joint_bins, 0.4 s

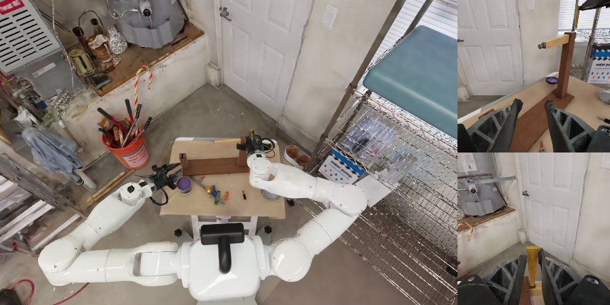R joints 12 -34 -10 -126 114 1 -68, 542 -136 352, 94 2 -34, 0 -100 -5, 12. L joints 81 8 -57 -121 -79 -8 -15, 425 195 240, 66 -68 -31, -72 -70 0, 31. Camera -99 3 1283, 50 -3 -86, -3 -100 2

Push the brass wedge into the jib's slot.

124 130 119 129 103 123 139 0 128 128 128 128 128 128 128 96
